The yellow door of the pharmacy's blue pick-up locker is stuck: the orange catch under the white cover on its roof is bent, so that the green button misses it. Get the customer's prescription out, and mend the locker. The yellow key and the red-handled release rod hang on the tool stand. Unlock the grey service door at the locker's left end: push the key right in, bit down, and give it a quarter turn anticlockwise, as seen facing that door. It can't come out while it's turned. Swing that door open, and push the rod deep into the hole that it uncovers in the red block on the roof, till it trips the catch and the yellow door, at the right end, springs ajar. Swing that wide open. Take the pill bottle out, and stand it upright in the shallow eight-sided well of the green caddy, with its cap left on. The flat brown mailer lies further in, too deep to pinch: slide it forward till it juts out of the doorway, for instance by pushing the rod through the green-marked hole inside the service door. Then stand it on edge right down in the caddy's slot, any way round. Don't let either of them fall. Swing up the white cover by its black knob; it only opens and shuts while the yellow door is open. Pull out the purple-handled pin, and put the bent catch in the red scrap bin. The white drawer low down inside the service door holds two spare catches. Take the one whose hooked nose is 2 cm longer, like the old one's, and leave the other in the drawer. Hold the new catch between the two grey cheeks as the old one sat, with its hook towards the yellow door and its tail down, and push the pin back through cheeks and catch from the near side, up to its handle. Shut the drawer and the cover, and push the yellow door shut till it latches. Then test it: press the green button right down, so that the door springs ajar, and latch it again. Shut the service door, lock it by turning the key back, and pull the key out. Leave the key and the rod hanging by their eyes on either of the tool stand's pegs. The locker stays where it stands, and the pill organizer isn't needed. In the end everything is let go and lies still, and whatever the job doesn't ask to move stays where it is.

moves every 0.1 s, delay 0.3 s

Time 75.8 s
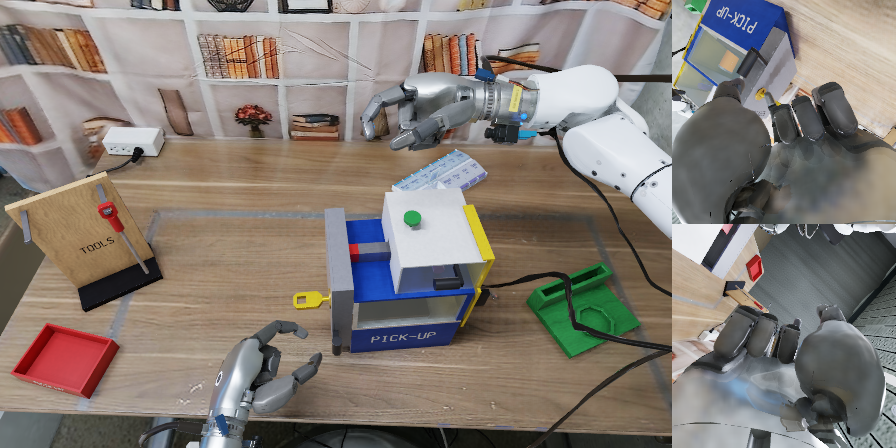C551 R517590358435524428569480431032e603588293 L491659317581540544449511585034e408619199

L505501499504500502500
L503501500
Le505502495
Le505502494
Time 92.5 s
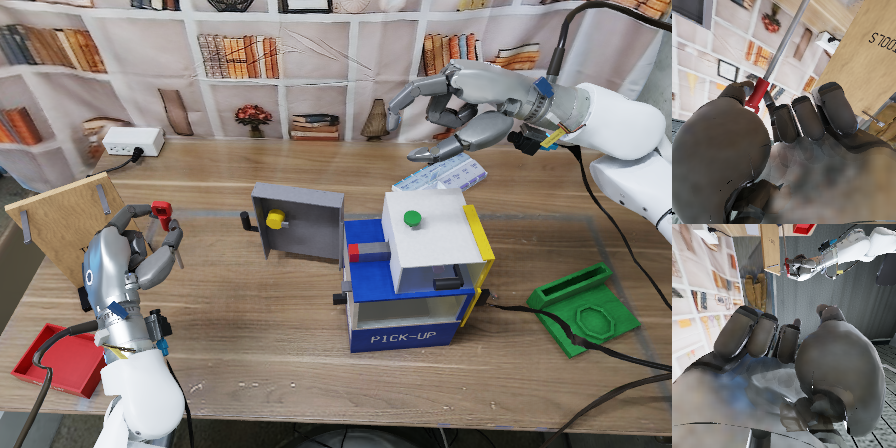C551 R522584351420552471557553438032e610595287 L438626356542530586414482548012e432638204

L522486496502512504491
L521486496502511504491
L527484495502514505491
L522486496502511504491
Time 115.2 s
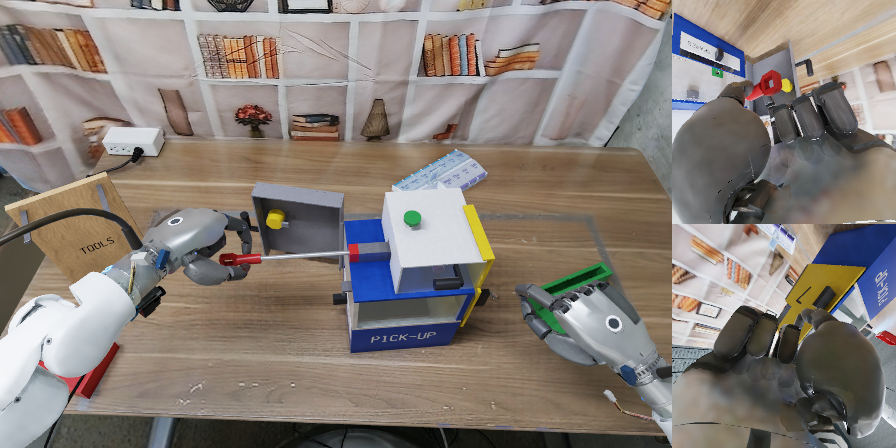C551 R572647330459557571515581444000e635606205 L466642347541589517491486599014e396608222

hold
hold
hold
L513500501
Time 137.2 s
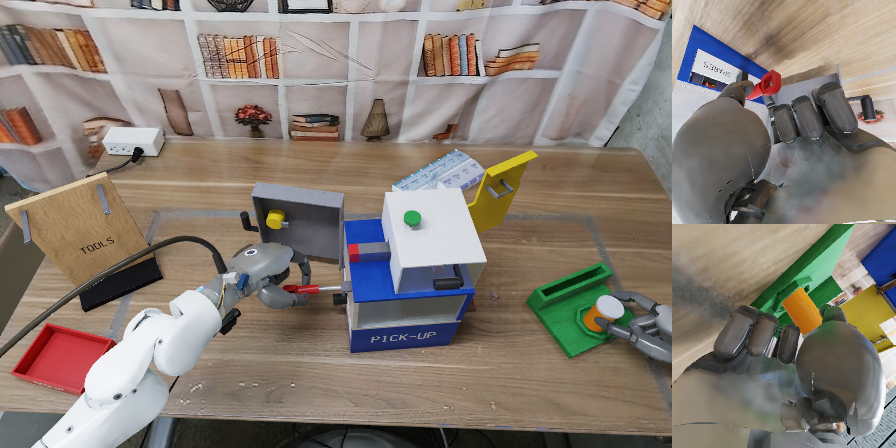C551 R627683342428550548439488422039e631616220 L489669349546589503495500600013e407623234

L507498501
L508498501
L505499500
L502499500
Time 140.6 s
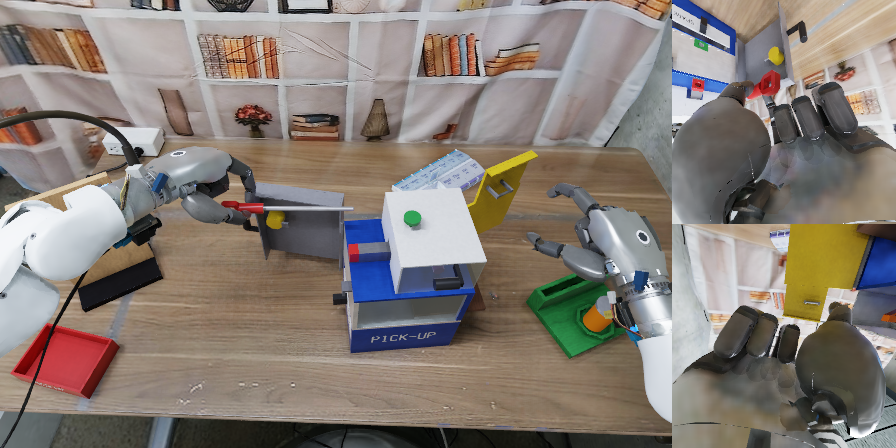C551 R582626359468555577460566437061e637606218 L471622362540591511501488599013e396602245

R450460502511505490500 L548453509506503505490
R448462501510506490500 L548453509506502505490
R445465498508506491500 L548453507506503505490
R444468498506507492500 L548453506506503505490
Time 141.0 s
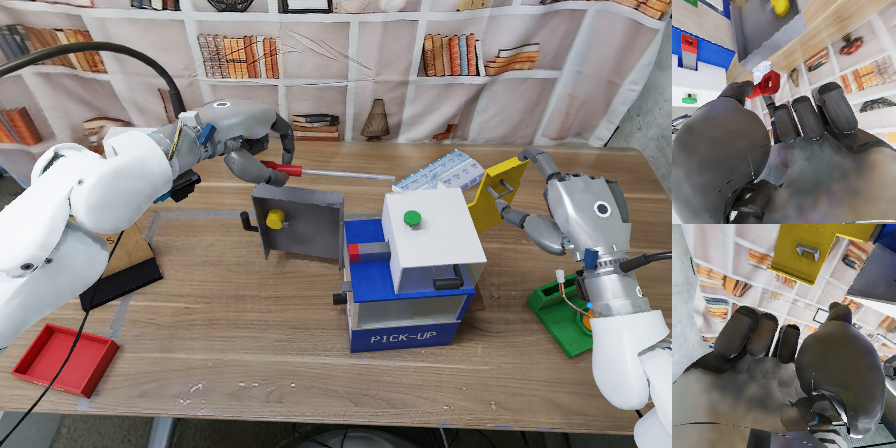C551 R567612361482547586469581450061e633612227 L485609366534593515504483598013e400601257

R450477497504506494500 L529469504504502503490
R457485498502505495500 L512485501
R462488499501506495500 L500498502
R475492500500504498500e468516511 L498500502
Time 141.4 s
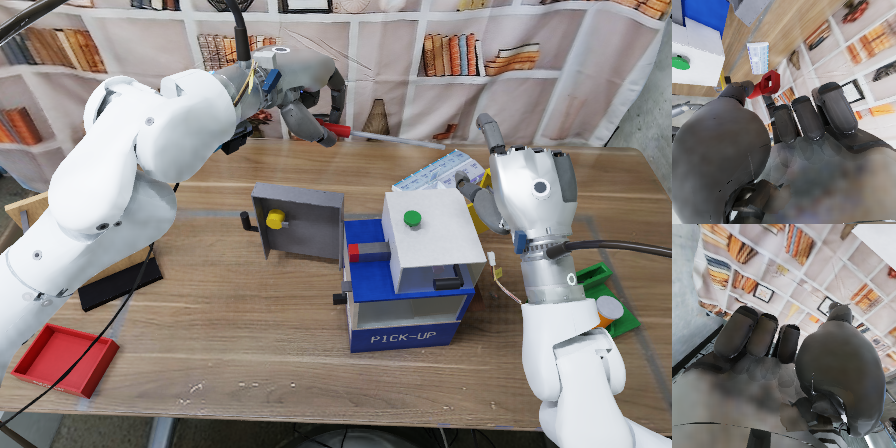C551 R548598361499538592477590463061e621624243 L502593368528594521508476597013e408598273

R475494500499504498500 L498500501
R472493499500507497500 L498500501
R465491499500507497500
R475496500499505498500
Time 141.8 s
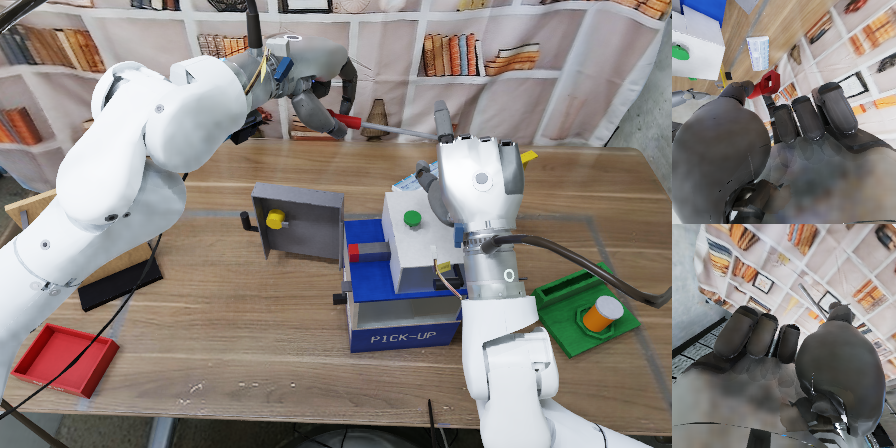C551 R535593360508537593480592466061e605632252 L504591368528594522509475596013e409597276

R480497501499504499500
R482498501499504499500
R481498500498503499500
R485499500498503499500
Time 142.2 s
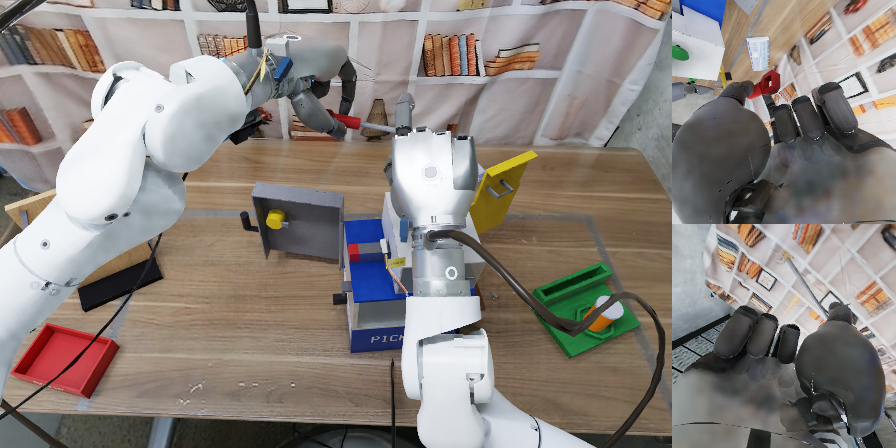C551 R524590359518536591480592467061e589638255 L504591368528594522509475597013e409597276

R488498501499503499500
R490499501
R492500501500501499500
R492499500500502499500
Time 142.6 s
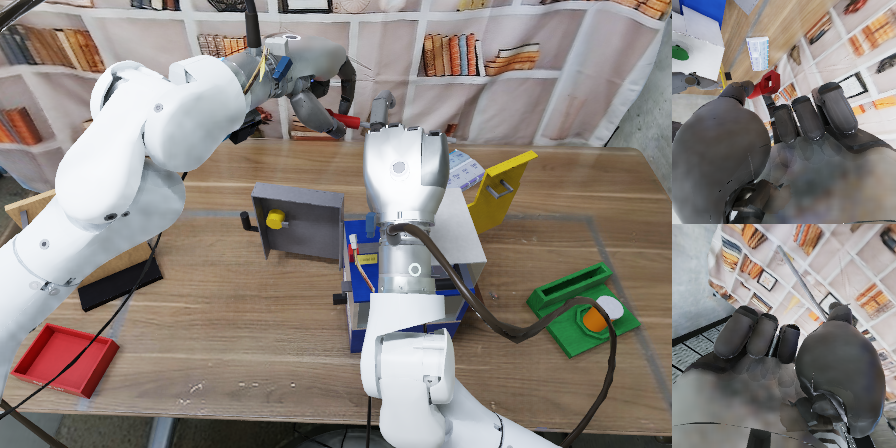C551 R518589359523538590479592467061e579639256 L504591368528594522508475597013e409597276

R492499500e485501497
R491499500499502499500
R497501501
R500502502
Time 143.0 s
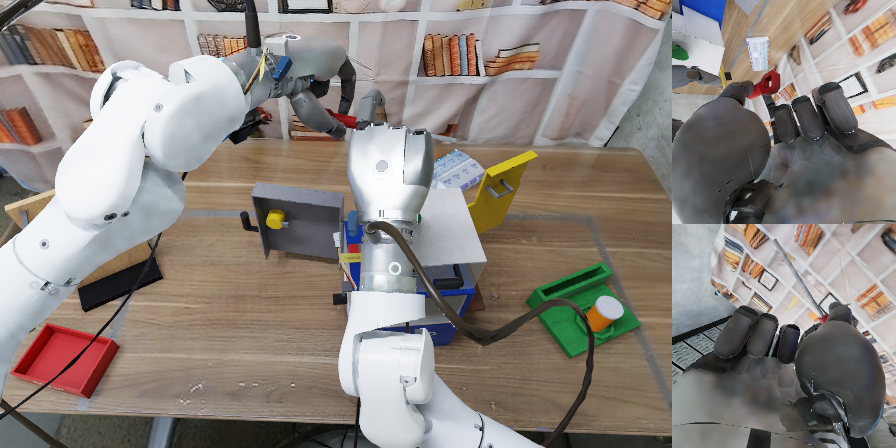C551 R514588359526537589480592467061e574639256 L504591368528594522508475597013e409597276

R502502502
R501501501
hold
hold
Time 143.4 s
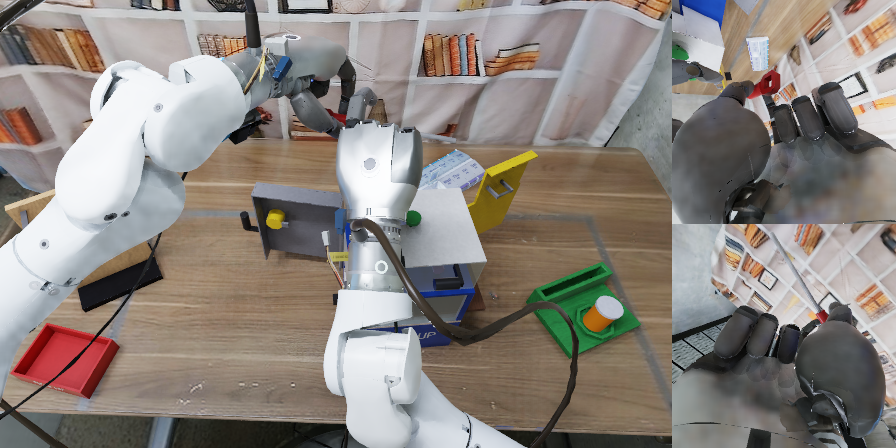C551 R513588359527538588480592467061e571639256 L504591368528594522508475597013e409597276

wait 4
R503505508501499501471
R505508513501499502471
R506507513500499502489
R504502510
R505501510
R504502509
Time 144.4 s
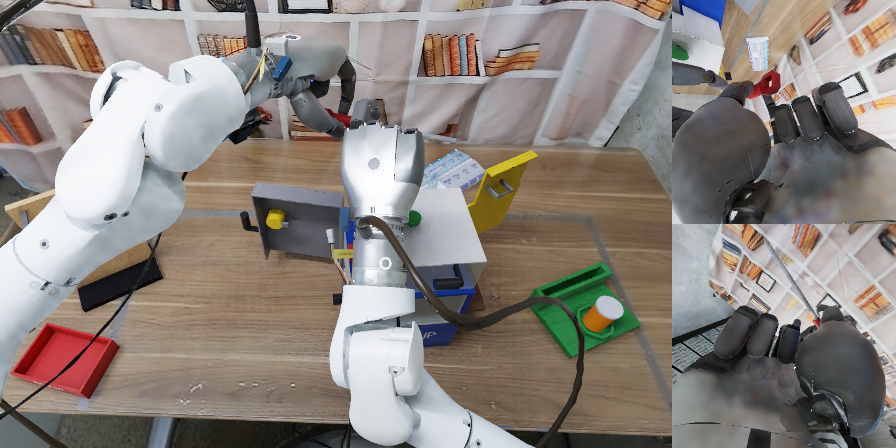C551 R514592363525539589478592466032e572639257 L504591368528594522508475597013e409597276

R503501506
R502500506
R503500507
R503501507
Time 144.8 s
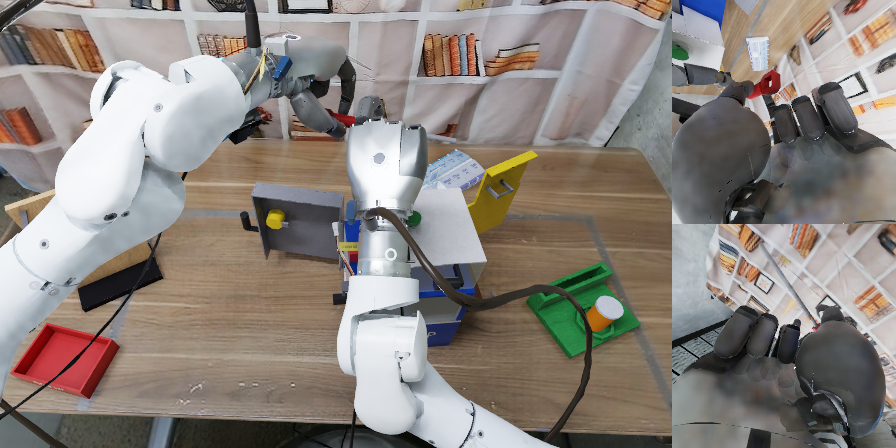C551 R515593366525539589478592466032e573638258 L504591368528594522508475597013e409597276

R503501507
R502500505
R502498502
R501498501
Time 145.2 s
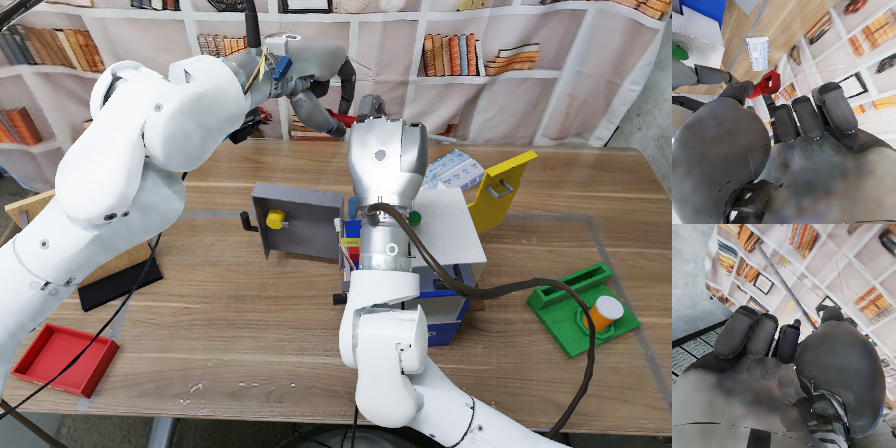C551 R516594368525539589478592466032e574638259 L504591368528594522508475597013e409597276

R501498500
R501498500
R501498500
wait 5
R500500500501500500467
R500500500501500500467
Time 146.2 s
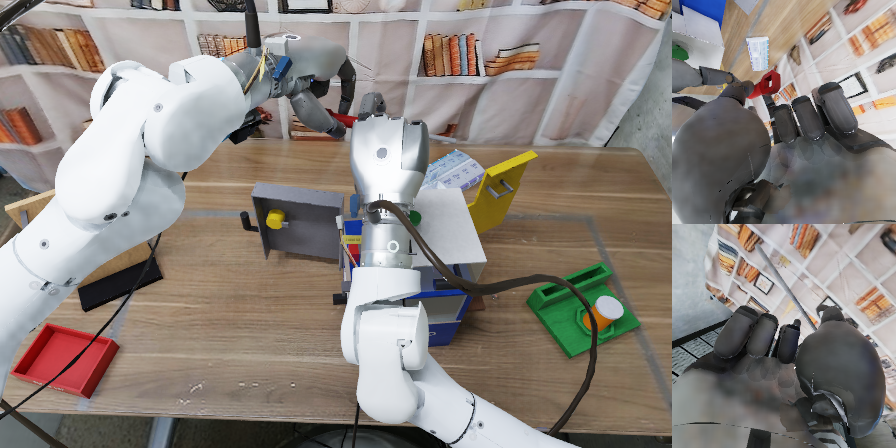C551 R516593369525538589478592467032e574638259 L504591368528594522508475597013e409597276

hold
hold
hold
hold
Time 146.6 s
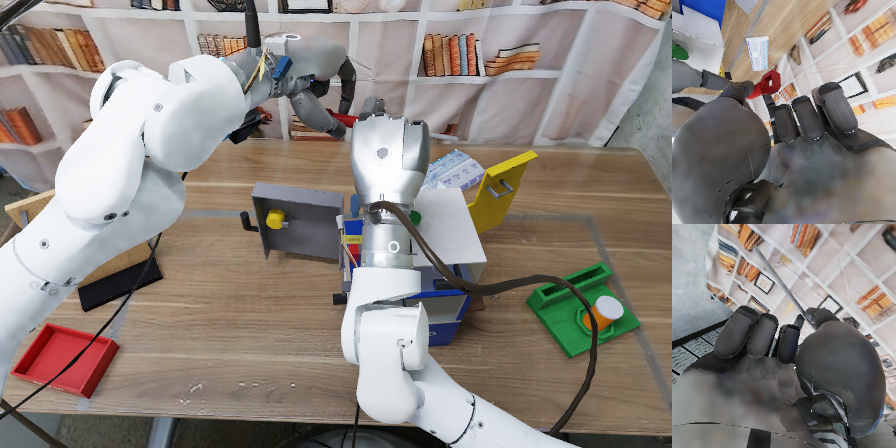C551 R516593369525538589478592467005e574638259 L504590368528594522508475597013e409597276

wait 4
L500500500500500500532
L500500500500500500532
L500500500500500500523
hold
hold
hold
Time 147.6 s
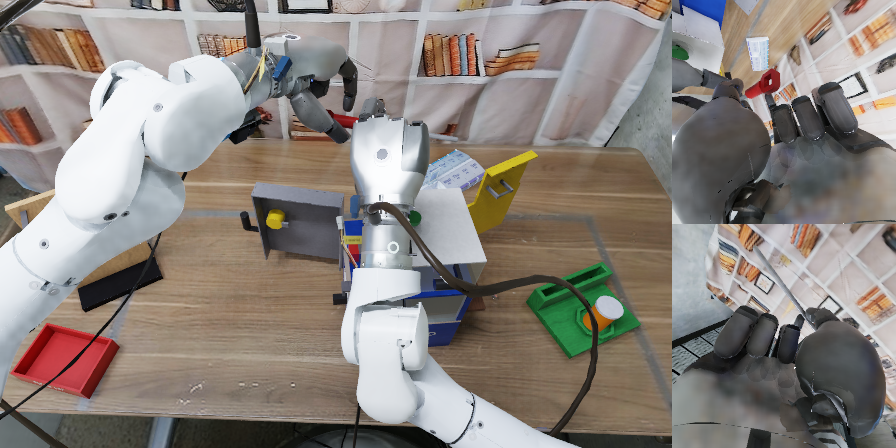C551 R516593369525537589478592467005e574638259 L504591368528594521508475597038e409597276

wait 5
L497488497
L494476494
L491465494501502496500
L489464494501504492500
R499499499494494501498 L488475499500506487500
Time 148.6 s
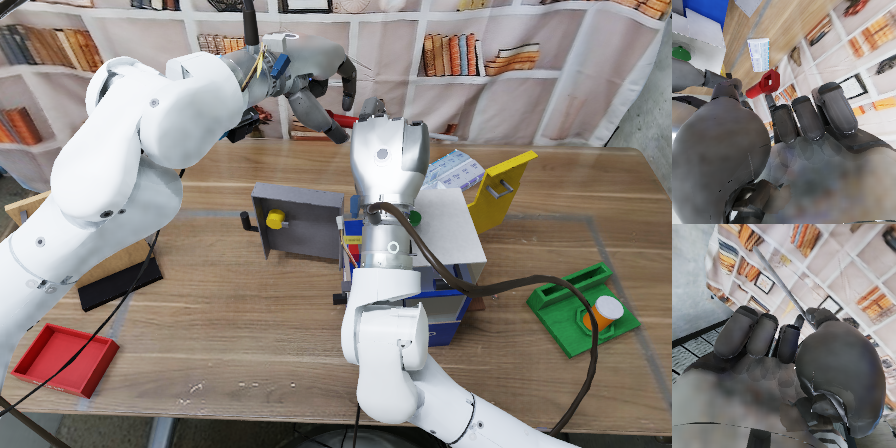C551 R516593369525537589478592468005e574638259 L502587367527594520508477597039e409596276

R498499497489488503498 L490487501499507483500
R502492495489487503498 L490495500498507482500
R503489495490487503498 L491497497497508482500
R504489495490486502498 L492496494497508482500
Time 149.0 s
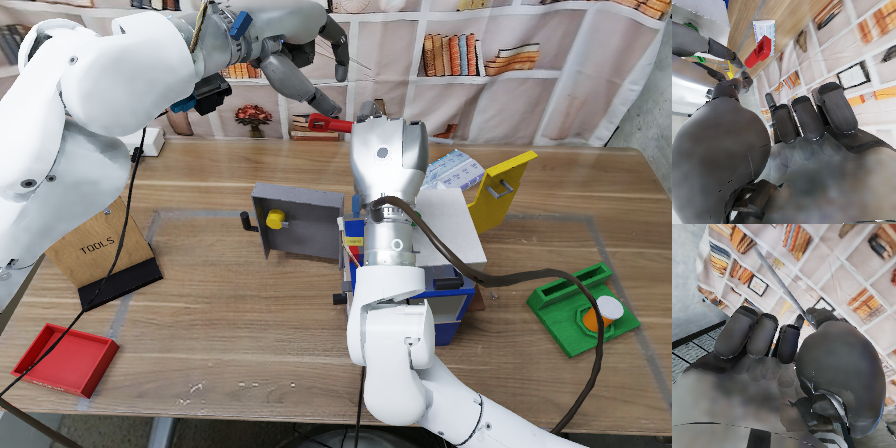C551 R515595369519544588479589459005e577637260 L500577365542589518513475596039e407596273

R506489495489487502498 L493496493497508481500
R507488495489488502498 L495497491497508481500
R508487495490488503498 L494498490497507481500
R509488495489488503498 L495498488497507481500
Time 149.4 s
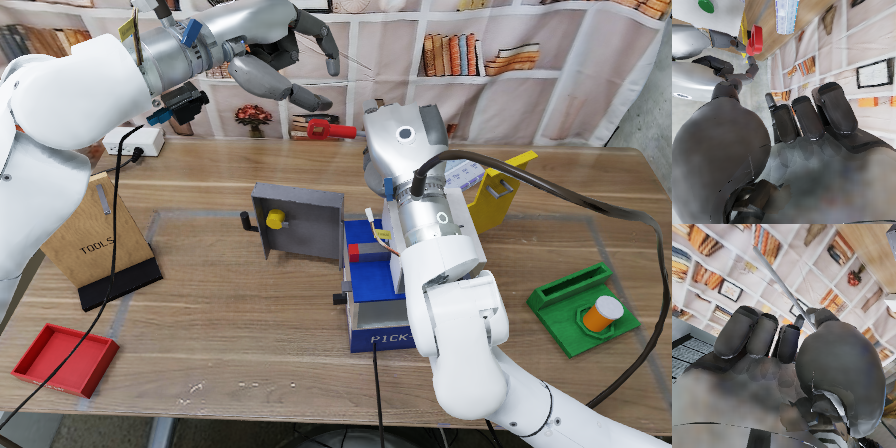C551 R514595366499561579485578440005e590633263 L498574363565576508518475595039e407604268

R510488496489488502498 L496499488497508481500
R511487496489489502498 L496500488496508481500
R512487497489489502498 L496500488496507481500
R511488497489489502498 L496501488497507482500
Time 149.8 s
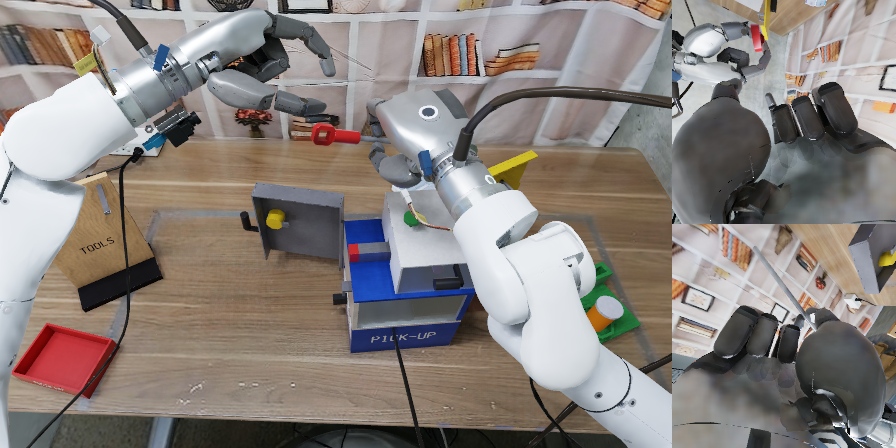C551 R515595363481575564496564423005e601627266 L497572358583556496523473594039e411613264

R512489498488490502498 L496502488497507481500
R511490498487490503498 L496503490496507481500
R510490498488490503498 L497505491496507481500
R509490498487491503498 L497506492497506481500
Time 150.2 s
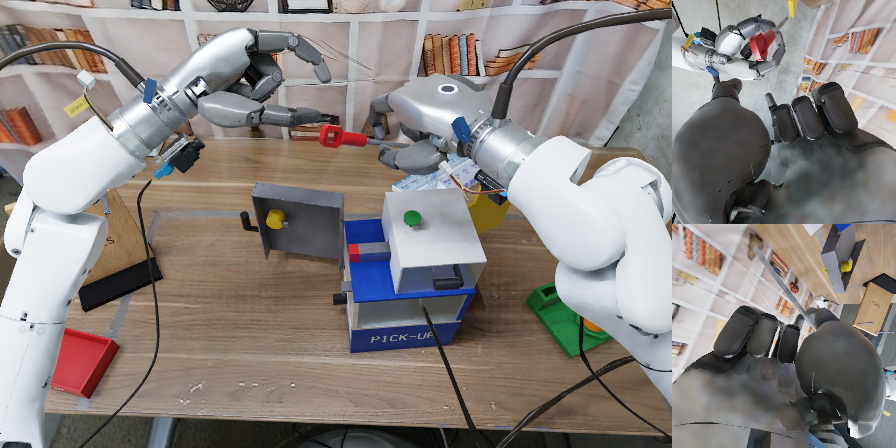C551 R516593358466585540511546412005e608620269 L495570352594529483526470592039e418623260

R506491497487490503498 L498508493497507481500
R504490497487490504498 L500507496497504488500
R503491497486490504499e506477515 L501504500498501496500
R500491496486490504499e508473515
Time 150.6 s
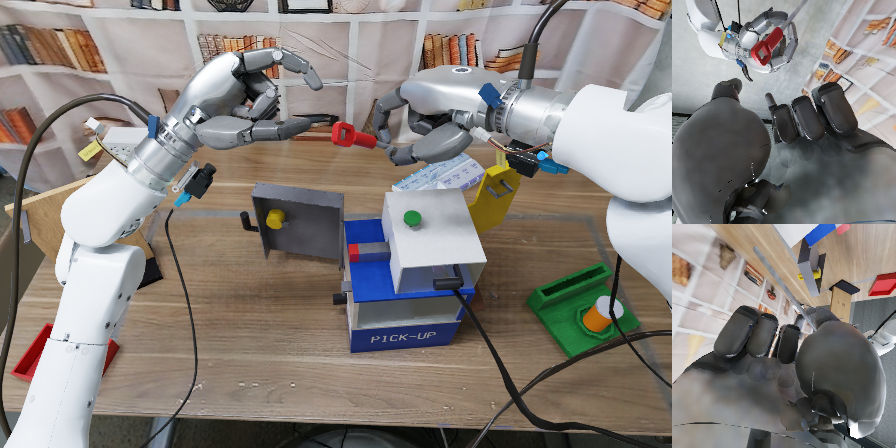C551 R517591355457589515525528407005e610614273 L493571348596502473526467591039e425629258

R500493497486491502499
R496494495485490503499
R493493495485489504499e498478516
R491493495486490504499e501476514
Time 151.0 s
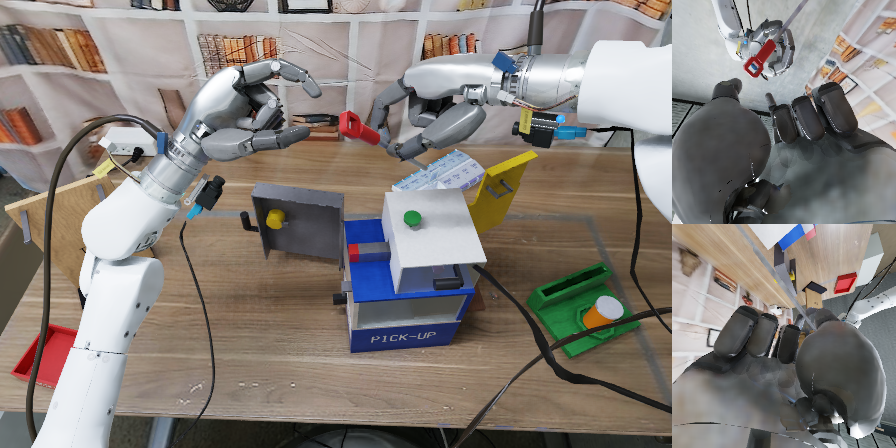C551 R517588352452587493536513408005e611608278 L493572348596499472526468591039e428631257

R493495498488493502499
R493497498491494502499
R493497498493495502499e501485507
R494497498494497502499e506483505
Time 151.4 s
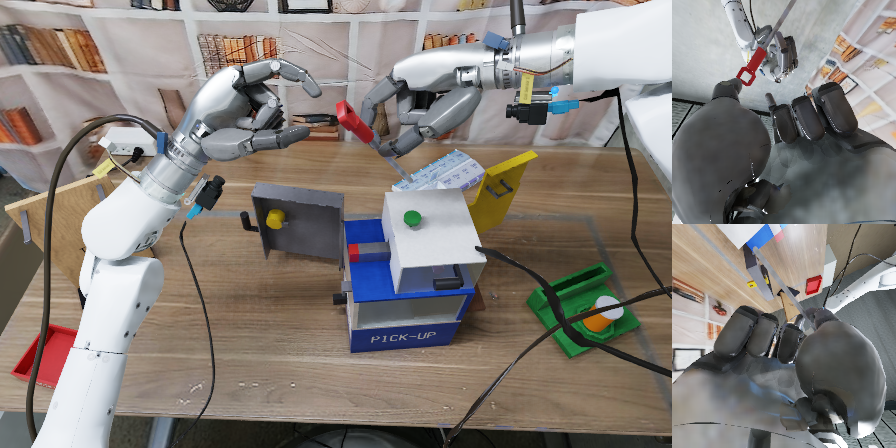C551 R513585348450580468550496413004e609600284 L493572348596498472526468591039e428631257

R496499500495498500499
R495499499495497501499
R494498499495496501499
R495498499496497501499e503485504
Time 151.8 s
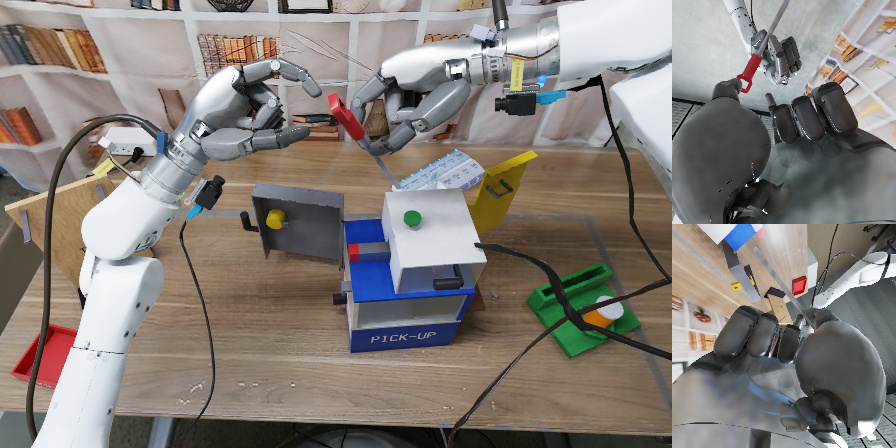C551 R510584347449574456556490418004e609595287 L493572348596498472526468591040e428631257

R497498500e507486501
R502503503
R501502501
R501500501
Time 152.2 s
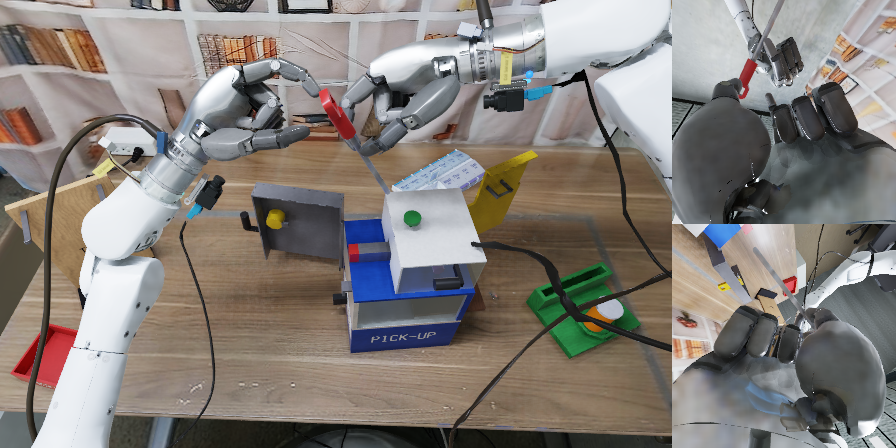C551 R508582345450570449560486421004e607593289 L493572348596498472526468591040e428631257

R502499502
R501499501
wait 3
L509500497502502501500
L516500494502504501500
L515501494502503501500
L512502496
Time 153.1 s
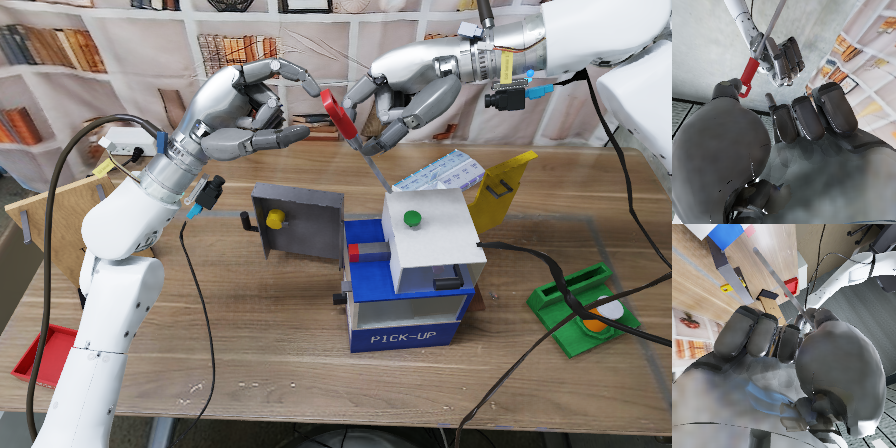C551 R508583346450571449560485421004e608591289 L494572347596499471527467591040e428631257

L511501496
L511501496501501500500
L507502497
L506502498
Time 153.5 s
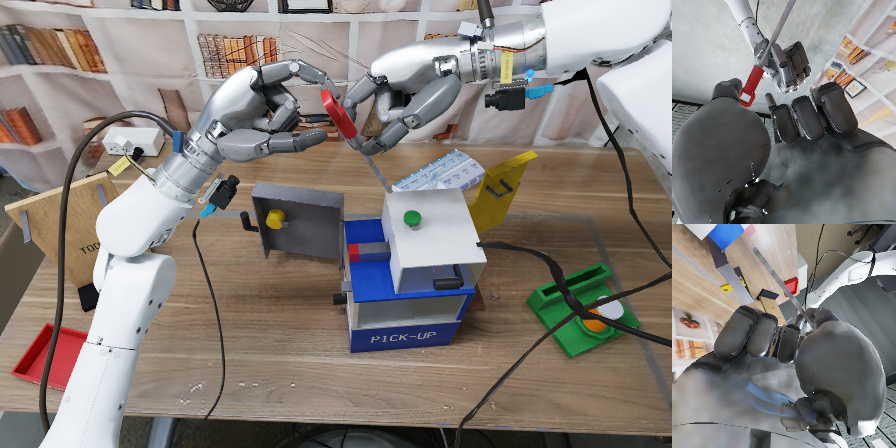C551 R508583346450571449560485421004e608591289 L499572345595500469529466589040e430632258

L507502498
L509501498
L509502498
L506502498
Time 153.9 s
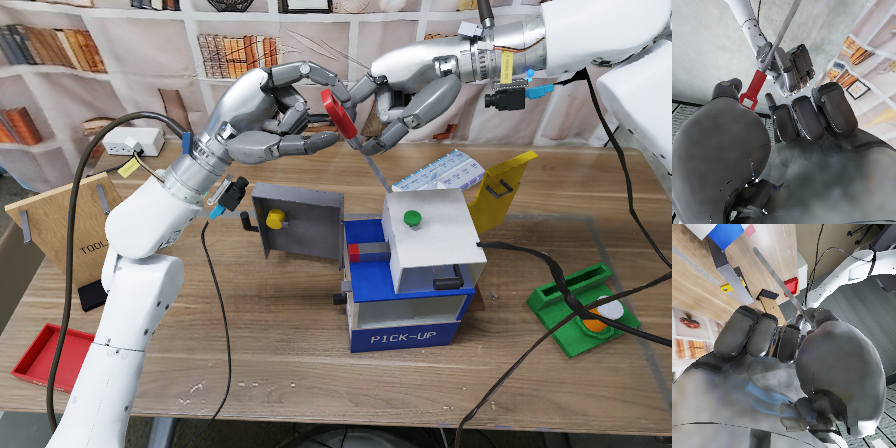C551 R508583346450571449560485421004e608591289 L501572344595500468530465589040e431632258

L503502499
L501502500
L501502500
L501502500
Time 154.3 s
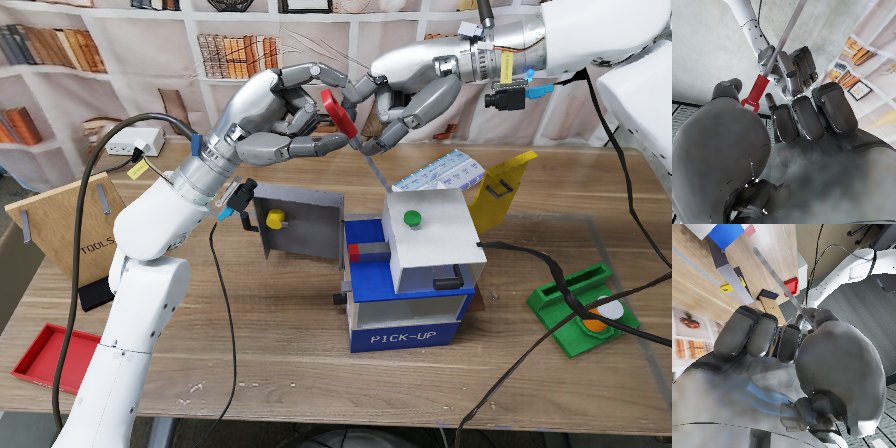C551 R508583346450571449560485421004e608591289 L504572344595500468530465589040e431633258

L501502500
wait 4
L500500500500500500460
L500500500500500500460
L500500500500500500490
